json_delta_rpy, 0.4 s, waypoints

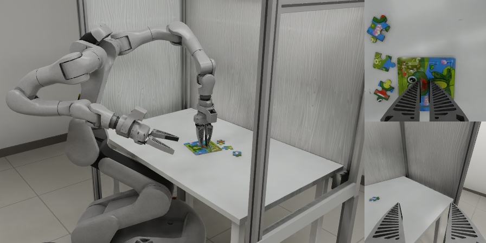R 361 -270 187, 94 -2 -34, -2 -100 1, 119. L 462 140 22, -1 2 -100, -87 -50 0, 21. Camera 548 -1704 814, -10 93 -34, 99 11 0

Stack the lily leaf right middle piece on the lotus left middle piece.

{"left": {"position": {"x": -1.7, "y": -2.3, "z": -6.2}, "rotation": {"roll": -0.3, "pitch": 0.3, "yaw": 0.1}}}
